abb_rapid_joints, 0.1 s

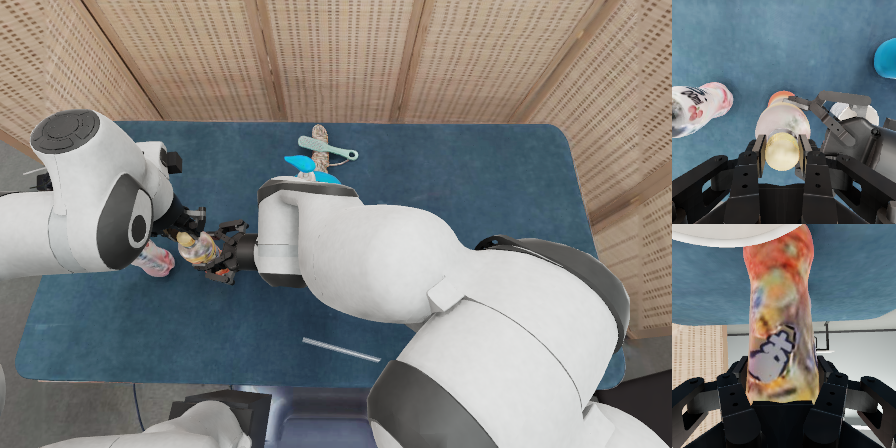R joints 30 28 18 -124 124 137 -25, 365 303 135, 3 93 -36, -100 4 0, 56. L joints 9 -26 0 -156 0 131 -49, 369 311 232, 1 0 -100, 22 -98 0, 29. Camera 158 2 881, 37 3 -93, 10 -99 1
T_ROB_R: MoveAbsJ [29.7,28.1,18.3,-123.6,124.0,137.2,-24.6], vmax, fine, tool0;
T_ROB_R: g_MoveTo 55.5;
T_ROB_L: MoveAbsJ [9.3,-26.0,0.2,-156.5,0.4,131.4,-48.8], vmax, fine, tool0;
T_ROB_L: g_MoveTo 28.5;

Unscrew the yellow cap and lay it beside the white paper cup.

T_ROB_R: MoveAbsJ [29.6,27.7,18.4,-123.7,124.0,137.2,-24.5], vmax, fine, tool0;
T_ROB_R: g_MoveTo 16.1;
T_ROB_L: MoveAbsJ [12.5,-27.6,-3.1,-155.0,-1.9,127.3,-65.1], vmax, fine, tool0;
T_ROB_L: g_MoveTo 0.0;
